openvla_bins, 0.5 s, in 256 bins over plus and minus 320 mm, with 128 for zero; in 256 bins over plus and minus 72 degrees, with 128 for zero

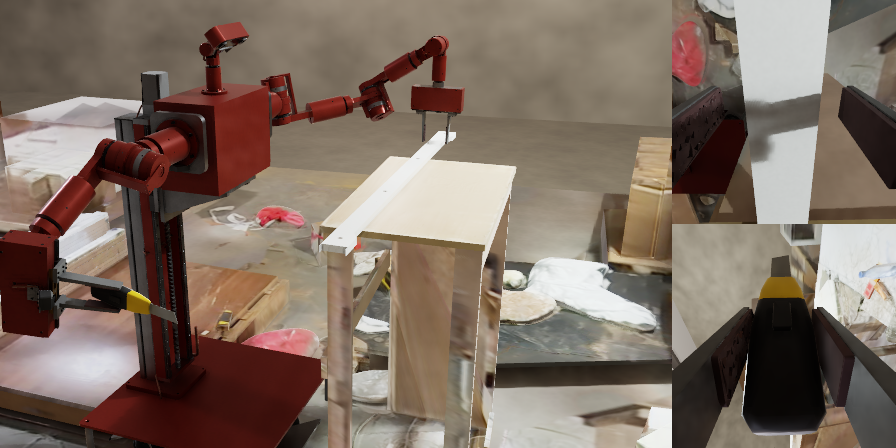R -354 115 1166, 99 15 3, -15 90 40, 34. L 324 -278 2398, -1 94 34, 94 12 -32, 70. Camera 587, 0 -94 -34

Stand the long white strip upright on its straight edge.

128 128 128 128 128 128 0 128 132 130 128 128 128 30
